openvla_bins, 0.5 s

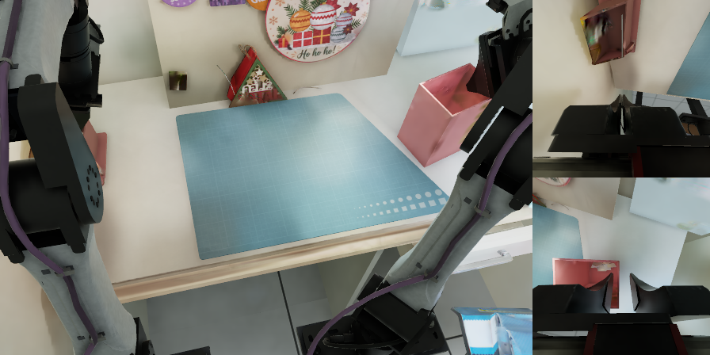R 367 -168 787, -35 -20 91, 87 -42 24, 33. L -280 -64 664, -27 51 82, 96 3 29, 2. Camera 706, 2 -53 -85

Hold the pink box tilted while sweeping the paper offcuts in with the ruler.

126 119 85 110 137 123 101 134 130 128 128 128 128 0
